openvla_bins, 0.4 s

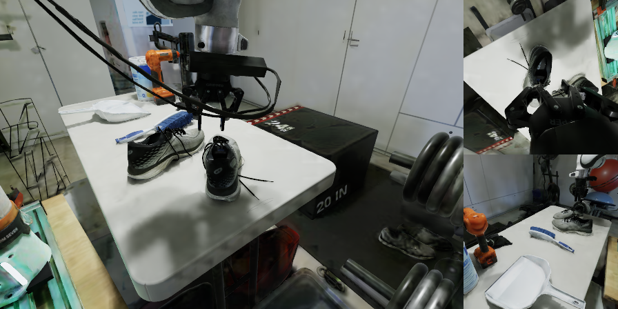R -51 -69 588, -10 87 49, -98 1 -21, 52. Camera 403, -3 -86 -51

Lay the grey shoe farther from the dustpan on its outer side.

124 175 142 128 128 128 148
